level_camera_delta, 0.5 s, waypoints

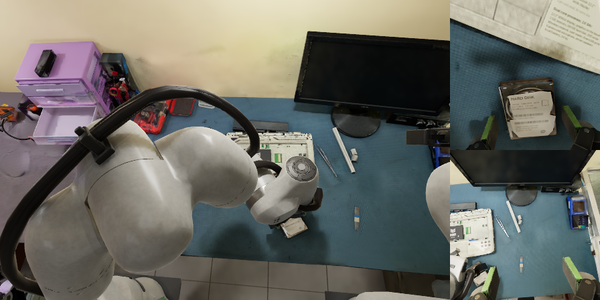R 385 571 320, 5 87 49, 100 -2 -6, 88. L 133 969 266, 3 100 -6, 90 0 43, 88. Camera 983, -6 88 47, 100 7 0

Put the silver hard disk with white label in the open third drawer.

L501505501500501500446
